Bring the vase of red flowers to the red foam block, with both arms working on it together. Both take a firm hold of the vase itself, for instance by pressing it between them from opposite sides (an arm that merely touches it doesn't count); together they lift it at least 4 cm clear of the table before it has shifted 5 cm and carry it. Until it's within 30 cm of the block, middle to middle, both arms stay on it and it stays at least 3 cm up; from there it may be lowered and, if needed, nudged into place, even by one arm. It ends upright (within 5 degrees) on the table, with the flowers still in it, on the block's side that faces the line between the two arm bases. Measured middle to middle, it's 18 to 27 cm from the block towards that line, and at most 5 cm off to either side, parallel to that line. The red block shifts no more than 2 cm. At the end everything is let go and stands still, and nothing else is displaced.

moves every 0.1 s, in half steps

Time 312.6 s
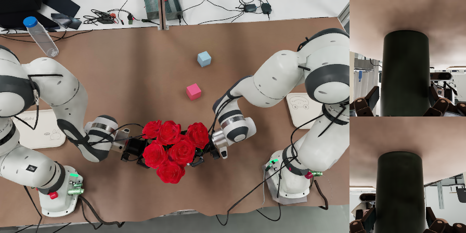C564 R501744319411534471531500405082e597609340 L489744319591534478524501597082e394608329

R477510502 L523508498
R482506502501504498500 L520504499
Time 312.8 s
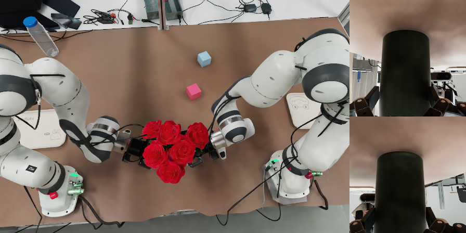C564 R500745319410534471530499405082e596609341 L491744318591534478523501597082e395608329

R484504502 L517502499
R486502500 L516502498
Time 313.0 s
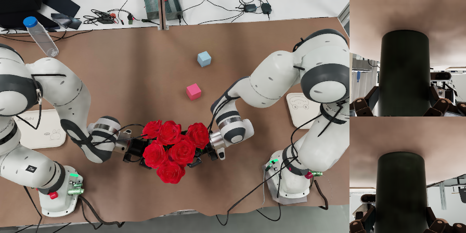C564 R499745319410535473529499404083e595610341 L491745318591534478523501597083e396609330

R487500498 L516502498
R484500499 L518502498
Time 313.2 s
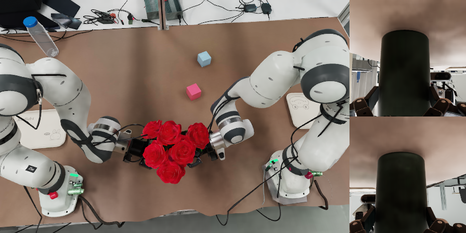C564 R499745319410535473529499404083e595610341 L491745318591534479523500597083e396609330

R482502498 L518502498
R481502497 L521502497
R478502497 L524504497
R478494500499500504479 L523494501499498497479
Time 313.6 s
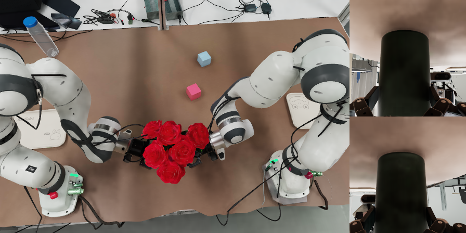C564 R499745319410535473529500404083e595610341 L492745318591534479523500597083e396609330

R478484504498500506479 L523486506499498494479
R478484504498500506479 L521486504499498494479
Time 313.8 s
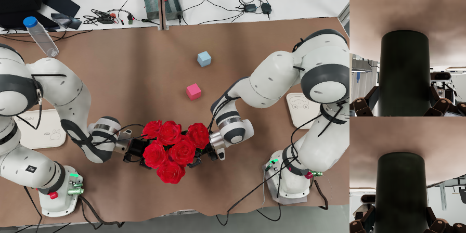C564 R499745319410535473529500404083e595610341 L492745318592534479523500597083e396609330

R478484504498500506490 L523486506
R478484504498500506490 L521486504
R478484504498500506490 L523486506
R478484504498500506490 L521486504
R478484504498500506490 L521486504
R478484504498500506490 L521486504
R478484504498500506490 L523486506
R475476505499500509490 L524478504500498493490
R473466504498500511490 L527470506499498490490
R472444506499500512490 L527448506499498490490
R471420504499500512490 L530424506499498490490
R471394504499500512490 L530398506498498489490
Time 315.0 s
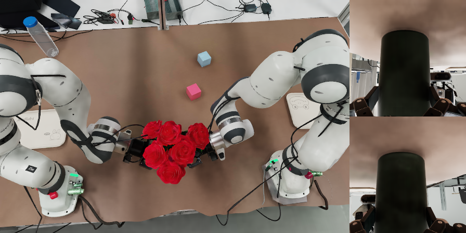C564 R499745318410535472529499404083e596609340 L491744318591534479522501597083e395608328

R471368507499500512490 L531372508498500489490
R472362510499502512490 L529366510501500488490
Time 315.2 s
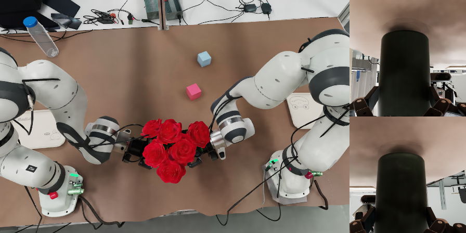C564 R499741318411535472529499404083e599606336 L491740318591534479522501597083e393605323

R472362510500502514490 L531366511501500488490
R473384508500502514490 L529388510501500488490
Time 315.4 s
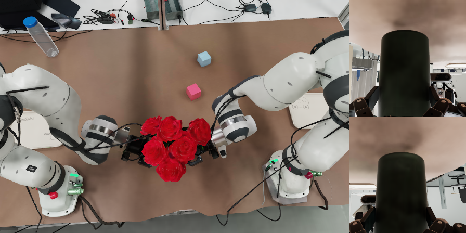C564 R499737319411536472529499404083e603604332 L491736318591534479522501597083e391602316

R471406507498500513490 L531410508501500488490
R471426504498500513490 L529430507499500487490
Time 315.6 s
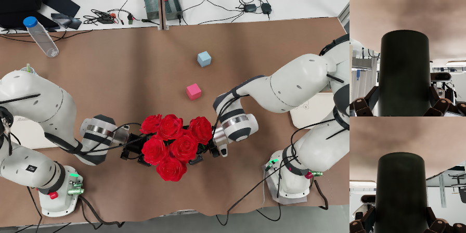C564 R499733319410535473529500404083e606602328 L492732318591535479522500597083e389600309

R471438504497500512490 L530442506498500489490
R472444503497500512490 L530448506498500489490
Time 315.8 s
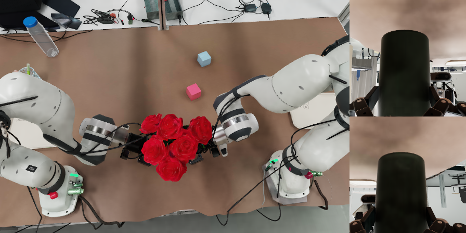C564 R499732319410535473529501404083e607601327 L492731318591535479522500597083e389600307

R472446503495500511490 L530450506496500488490
R472446503495500511490 L530450506496500488490
R472446503495500511490 L530450506496500488490
R481446514495500511490 L538450516496498488490
R491446525495500511490 L547450527496498488490
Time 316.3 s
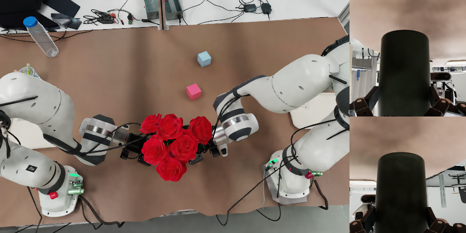C564 R499732319410535473529501404083e607601327 L492731318591535479522500597083e389600307

R508446549495498511490 L566450549496496488490
R526446570495496511490 L583452570498496489490
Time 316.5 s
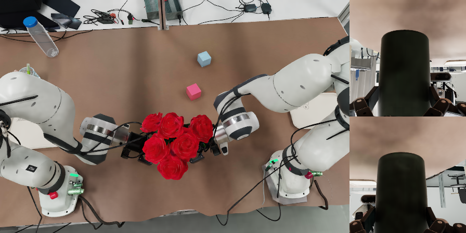C564 R500731321411536472530501405083e608601327 L493730320592535480521500598083e389600308

R540448584494496513490 L597454586498496489490
R547450592494498513490 L604456593496496488490
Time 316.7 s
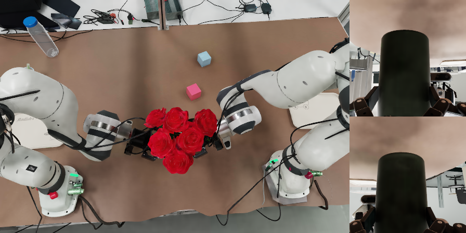C564 R504731327411535470532502405083e610600327 L497730326592536482519499598083e390601311

R546454586492500512490 L602460589494498487490
R547454584493500510490 L603462588494500487490
